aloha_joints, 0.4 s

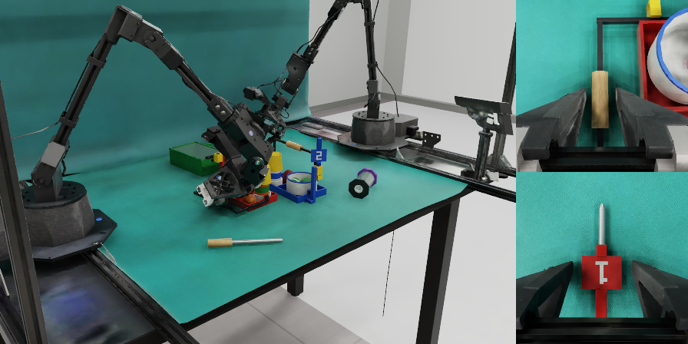R joints -55 9 51 84 22 -119, 238 -210 15, 14 55 -82, 97 -24 0, 53. L joints -27 30 19 40 73 -144, -32 127 16, 72 5 -70, 7 -100 0, 26. Camera -876 703 463, 72 -60 -35, -64 -77 0
[-0.469, 0.525, 0.338, 0.697, 1.274, -2.520, 0.39, -0.956, 0.149, 0.894, 1.470, 0.379, -2.077, 0.81]

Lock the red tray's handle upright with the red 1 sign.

[-0.469, 0.525, 0.338, 0.697, 1.274, -2.520, 0.05, -0.957, 0.149, 0.898, 1.498, 0.380, -2.108, 0.40]
